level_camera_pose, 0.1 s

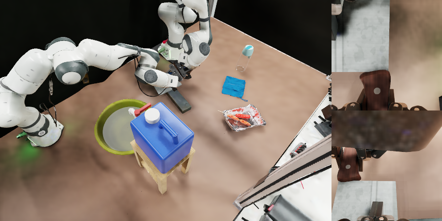R 59 947 868, 39 75 54, 51 31 -80, 1. L 103 951 959, -30 89 35, -49 -45 74, 28. Camera 1004, 0 82 57, 100 0 0
R515737467539575554551531420001 L526738490470589535451455574028

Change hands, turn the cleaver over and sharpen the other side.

R515737467539575553551530420000 L526738490470589535451455574000
